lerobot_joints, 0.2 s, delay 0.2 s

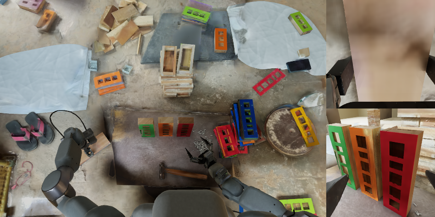R joints -67 37 -26 101 30 26 15, 395 -95 221, 80 56 -19, 58 -82 1, 99. L joints 29 -44 29 -40 -1 21 50, 413 515 -26, 0 1 -100, -79 -61 0, 81. Camera 72 49 1513, 37 1 -93, -1 -100 -1
{"right_j1.pos": -66.9, "right_j2.pos": 36.9, "right_j3.pos": -26.2, "right_j4.pos": 100.9, "right_j5.pos": 30.0, "right_j6.pos": 25.6, "right_j7.pos": 14.8, "right_grip.pos": 98, "left_j1.pos": 28.9, "left_j2.pos": -44.3, "left_j3.pos": 29.1, "left_j4.pos": -39.5, "left_j5.pos": -1.3, "left_j6.pos": 21.1, "left_j7.pos": 50.2, "left_grip.pos": 80}

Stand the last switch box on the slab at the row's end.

{"right_j1.pos": -59.5, "right_j2.pos": 22.6, "right_j3.pos": -25.1, "right_j4.pos": 103.2, "right_j5.pos": 42.5, "right_j6.pos": 24.1, "right_j7.pos": -12.5, "right_grip.pos": 100, "left_j1.pos": 29.1, "left_j2.pos": -43.3, "left_j3.pos": 29.0, "left_j4.pos": -41.6, "left_j5.pos": -1.5, "left_j6.pos": 22.1, "left_j7.pos": 50.4, "left_grip.pos": 40}
